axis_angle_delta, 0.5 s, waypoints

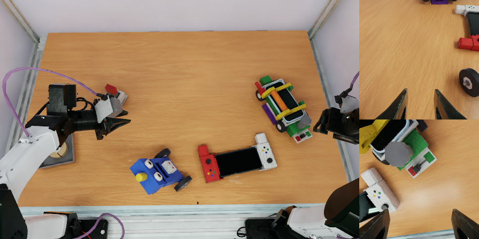R 263 -434 166, 14 10 -99, -30 -95 -14, 59. L 315 153 156, 29 -82 -50, -94 -33 0, 26. Camera 0 -3 863, 40 -1 -92, -1 -100 1

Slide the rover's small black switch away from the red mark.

right position: 0.1 -0.7 -1.0; rotation: 0.22 -0.12 0.97 21.9; gripper: 6.0
left position: 0.0 0.0 0.0; rotation: -0.72 -0.58 -0.38 0.1; gripper: 2.6
